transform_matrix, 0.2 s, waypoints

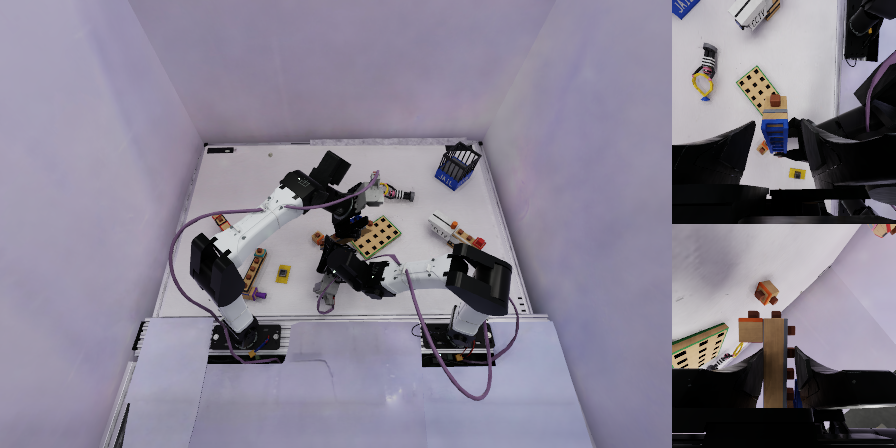R 256 53 113, 69 50 -53, -1 73 68, 43. L 257 -21 218, 1 -72 -70, -100 -2 1, 70. Camera -178 27 953, 51 1 -86, 0 -100 -2
right matrix: -0.728 -0.008 0.686 0.256 0.464 0.731 0.501 0.053 -0.505 0.683 -0.528 0.113; gripper: 0.043
left matrix: 0.018 -1.000 0.006 0.257 -0.696 -0.017 -0.718 -0.021 0.718 0.008 -0.696 0.218; gripper: 0.070

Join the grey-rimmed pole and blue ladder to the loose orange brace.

right matrix: -0.729 -0.012 0.685 0.256 0.462 0.730 0.504 0.053 -0.506 0.684 -0.526 0.113; gripper: 0.000
left matrix: 0.011 -1.000 0.011 0.258 -0.694 -0.016 -0.720 -0.021 0.720 0.000 -0.694 0.223
